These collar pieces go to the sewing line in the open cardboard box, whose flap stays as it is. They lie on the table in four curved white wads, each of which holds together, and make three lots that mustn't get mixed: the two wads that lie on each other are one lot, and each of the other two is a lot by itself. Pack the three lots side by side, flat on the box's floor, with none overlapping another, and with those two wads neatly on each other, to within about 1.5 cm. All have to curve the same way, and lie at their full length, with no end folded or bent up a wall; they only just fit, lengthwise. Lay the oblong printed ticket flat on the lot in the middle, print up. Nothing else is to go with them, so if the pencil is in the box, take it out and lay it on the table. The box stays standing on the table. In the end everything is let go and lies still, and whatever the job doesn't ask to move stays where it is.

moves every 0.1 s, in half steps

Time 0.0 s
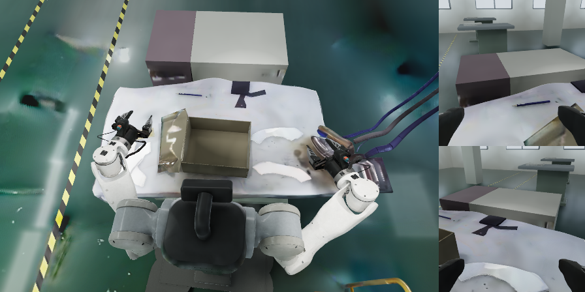C562 R589733375465526590593501536083e562758276 L415732406527523593596500472082e423761286

R490496503499496484500 L498496492496504514500
R480492504496492468500 L493492485492506526500
R475488506496488461500e551474462 L494488483489508531500
R477488506496486461500e559466456 L496488482489510531500
R476496504492486463500 L496490482487510532500
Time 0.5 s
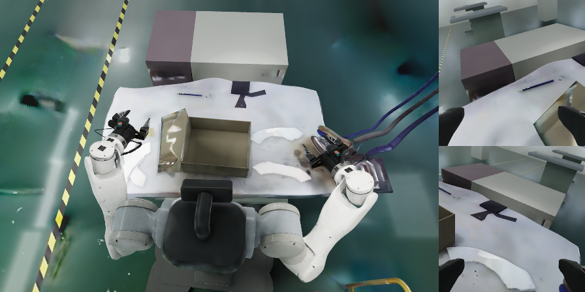C562 R585730377466538586587476544083e572753271 L414730402526537589592519466082e409756286

R474494504493486465500 L494492483487510532500
R474492504493484465500e568450476 L495490485487512530500
R474490504490482463500e576438475 L494492483486514528500
R476496504488482464500 L494492483484514528500
R478494505489482466500 L491494484483512526500
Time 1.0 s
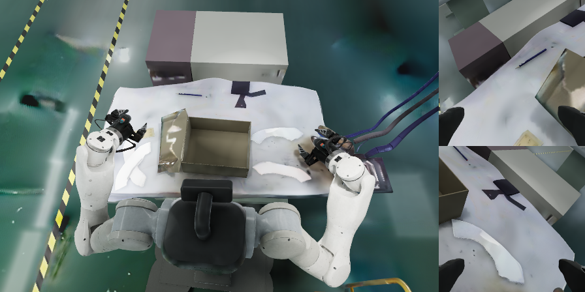C562 R579728378469555578568455558083e587741268 L412727398524555580579537452082e389742287

R478494503487480466500e566428502 L491492486483514526500
R478492503487480466500e568418503 L491492486483514526500
R480494502487480466500 L491492486483514525500
R480492504488480470500 L493492485482516523500
R478494505486478471500 L491492486480516523500
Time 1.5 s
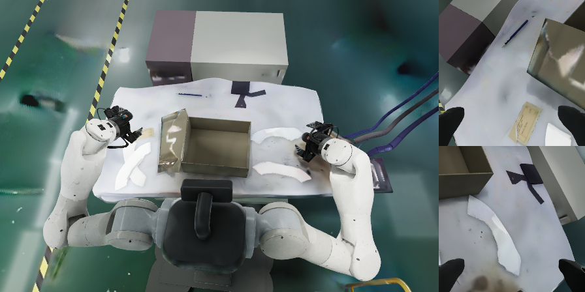C562 R574726379474571565542447574083e602722273 L411725394520572567562544435082e375722289

R480492504484476471500e546404531 L492492488480516523500
R480490504484476471500e540396533 L492492488480518521500
R485492505482476472500 L491492486479518519500
R484492503481476475500 L489490487481516519500e480390502
R485492505481476475500 L489490487479518519500e488380502
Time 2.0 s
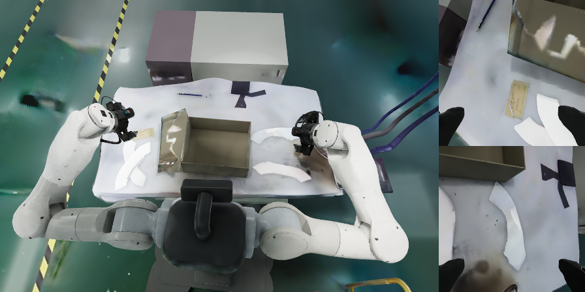C562 R569723380481585548511453588083e610699282 L409722390515586550541540418082e368698292

R483492506482474476500 L487494487476518518500
R485492505482476478500 L490496489478516516500
R492496502487486487500 L492496494489510510500e509426501
R492498501488488489500 L494498494488510508500e513424500
R490498501486484488500 L489492491485512511500
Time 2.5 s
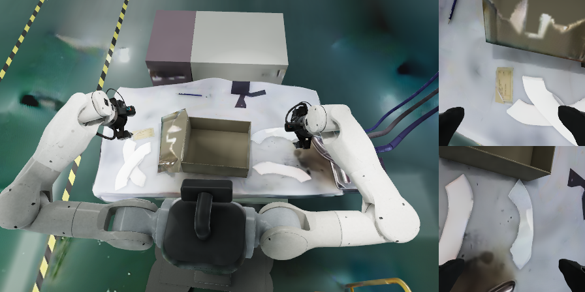C562 R565721380487593534489465593083e609682292 L408721387510594534525530408082e370675294

R490496503486482488500 L491494492484510509500
R492498502486484490500 L494496494485510507500
R492498501486486490500 L496496495487510506500
R492496501486488490500 L496496495488510508500e524444509
R492496502489488491500e479448519 L496496493489508506500e526444508
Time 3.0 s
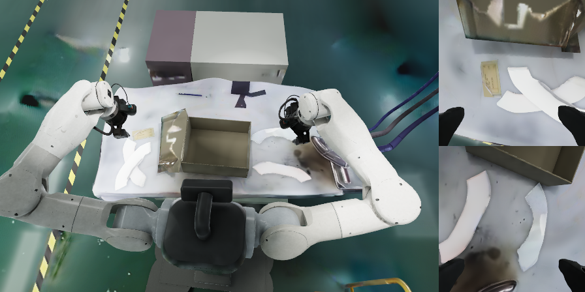C562 R563720381491598520473478594083e605670300 L408720385507598521514520403082e375662298

R494496502491488492500e479448513 L490496495489506506500
R499496503491490492500 L492496496489508506500
R497496503490490495500 L497498497489508506500
R494496502490490495500 L497496497490508503500
R494496502490490495500e471454516 L496496495490508503500e530458509
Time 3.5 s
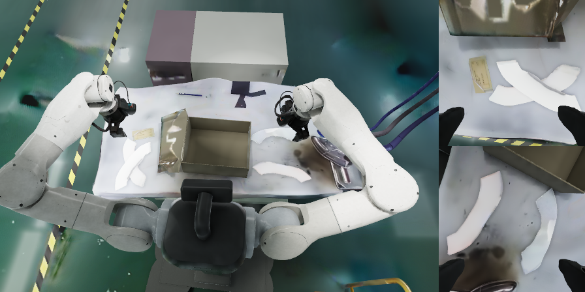C562 R561719381495599511462488592083e600661305 L407719383504599511506511401082e379655301

R492496502490490495500e467448515 L496496495490506503500e535450510
R499494503491492492500 L492494496489506506500
R497496503490490495500 L494496496489508506500
R494498502488488495500 L497498497489508504500
R494498502490490495500e461458517 L497498497490506503500e532468515
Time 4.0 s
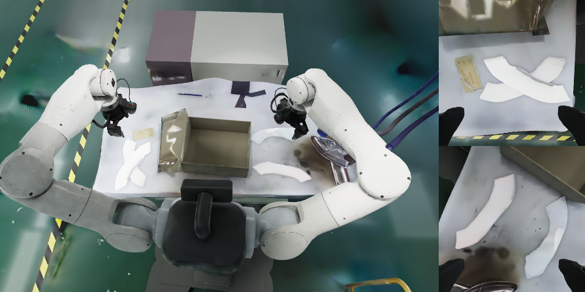C562 R559719381499600501453498588083e594653309 L406718382501600501498501400082e385647304

R496498501495494497500e470464505 L497498499494504502500e527472506
R505496503 L496498499
R503500501
hold
hold
R496510499501504502500e500500500
